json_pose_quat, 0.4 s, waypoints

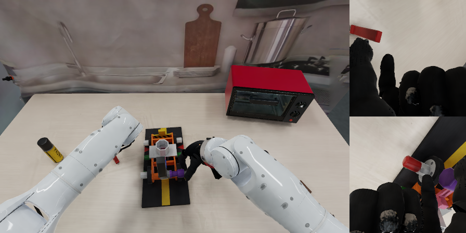R 394 -46 93, -46 47 -75, -88 -9 47, 35, tips -12 -131 195, -3 -180 191, -4 -127 90, 6 -125 86, 10 -127 69. L 516 232 87, -40 29 -87, 87 41 -27, 20, tips -21 143 188, -18 166 179, -11 134 94, -1 132 79, 10 126 67. Camera 93 -15 699, 68 1 -73, 0 -100 -2
{"right": {"position": [0.394, -0.046, 0.093], "rotation": [0.001, 0.650, -0.674, -0.351], "gripper": 0.035, "thumb": [-0.012, -0.131, 0.195], "index": [-0.003, -0.180, 0.191], "middle": [-0.004, -0.127, 0.090], "ring": [0.006, -0.125, 0.086], "little": [0.010, -0.127, 0.069]}, "left": {"position": [0.516, 0.232, 0.087], "rotation": [0.254, -0.544, -0.800, -0.007], "gripper": 0.020, "thumb": [-0.021, 0.143, 0.188], "index": [-0.018, 0.166, 0.179], "middle": [-0.011, 0.134, 0.094], "ring": [-0.001, 0.132, 0.079], "little": [0.010, 0.126, 0.067]}}

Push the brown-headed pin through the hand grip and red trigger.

{"right": {"gripper": 0.037, "thumb": [-0.011, -0.131, 0.195], "index": [-0.003, -0.179, 0.191]}, "left": {"position": [0.509, 0.237, 0.097], "rotation": [0.172, -0.711, -0.682, -0.003], "gripper": 0.027, "thumb": [-0.023, 0.141, 0.189], "index": [-0.019, 0.169, 0.181]}}
